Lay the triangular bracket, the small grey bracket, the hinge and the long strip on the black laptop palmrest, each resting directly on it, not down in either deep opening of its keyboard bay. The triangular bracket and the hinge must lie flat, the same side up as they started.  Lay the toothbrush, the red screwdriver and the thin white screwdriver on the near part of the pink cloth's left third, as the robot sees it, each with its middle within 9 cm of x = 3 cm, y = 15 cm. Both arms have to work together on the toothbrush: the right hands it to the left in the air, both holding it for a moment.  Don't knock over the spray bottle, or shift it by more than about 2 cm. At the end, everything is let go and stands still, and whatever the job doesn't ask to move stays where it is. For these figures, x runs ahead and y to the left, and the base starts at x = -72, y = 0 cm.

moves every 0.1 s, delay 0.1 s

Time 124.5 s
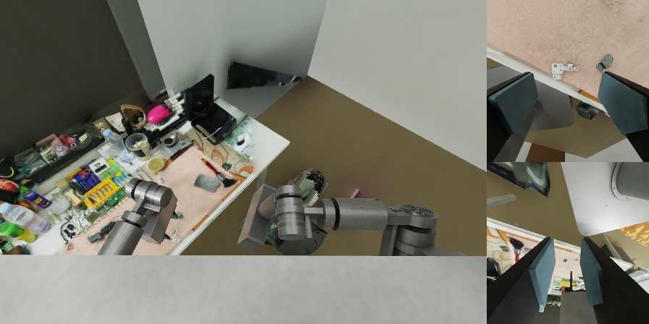C556 R502676307471595509470500405025e585612288 L438702314504600499519500598066e428631252 E500556

L499543496e473507501
L496535492e478505502
L496515495e490502501
L498503499
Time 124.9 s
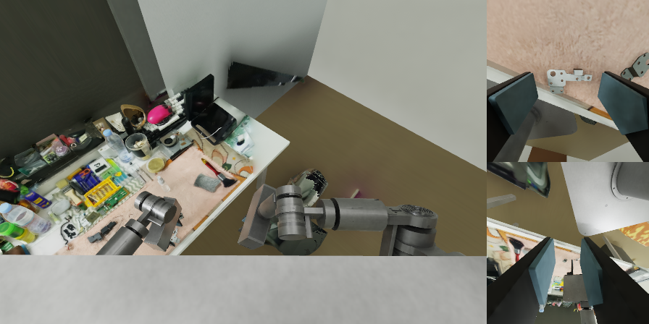C556 R502676307471595509470500405025e585612288 L438716312503600499520500598066e421633252 E500556

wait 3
L500501501
L500502502
L500502502499500500500e487501509
Le483501509
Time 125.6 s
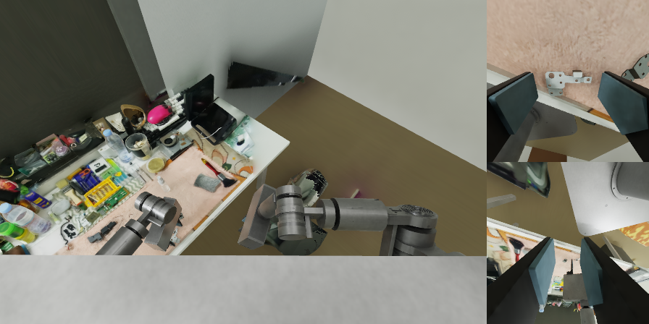C556 R502676307471595509470500405025e585612288 L439717313504600499520500598066e420633253 E500556

L497501502
L499502501
L500503500
L500503500e487501505
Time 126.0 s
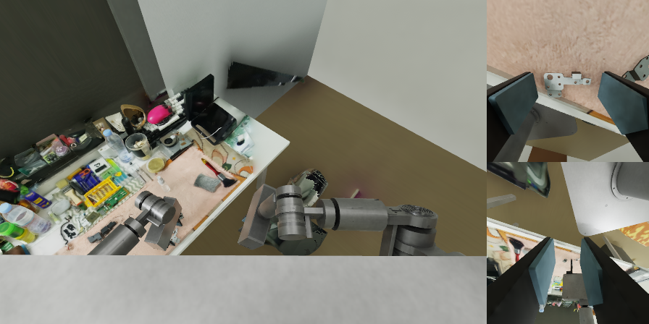C556 R502676307471595509470500405025e585612288 L438717313504600498520501598066e416633255 E500556

L500503500e485501506
L498503501
L499503500
L500502500
